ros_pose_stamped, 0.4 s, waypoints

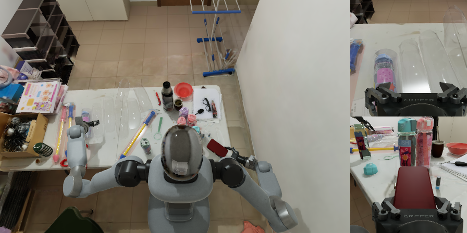R 242 -309 83, 52 76 -38, 82 -57 -2, 82. L 482 668 124, 68 10 -73, 10 -99 -4, 101. Camera -190 14 1410, 48 1 -88, 0 -100 -1
right_pose: {position: {x: 0.2421, y: -0.3087, z: 0.0827}, orientation: {x: -0.738, y: -0.379, z: -0.490, w: 0.266}}
right_gripper: {position: 0.0821}
left_pose: {position: {x: 0.4819, y: 0.6676, z: 0.1237}, orientation: {x: -0.928, y: -0.039, z: -0.368, w: 0.037}}
left_gripper: {position: 0.1012}

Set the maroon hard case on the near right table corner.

right_pose: {position: {x: 0.2468, y: -0.3374, z: 0.0353}, orientation: {x: -0.787, y: -0.374, z: -0.442, w: 0.212}}
right_gripper: {position: 0.0414}
left_pose: {position: {x: 0.4926, y: 0.7236, z: 0.1082}, orientation: {x: -0.927, y: -0.096, z: -0.358, w: 0.052}}
left_gripper: {position: 0.1014}
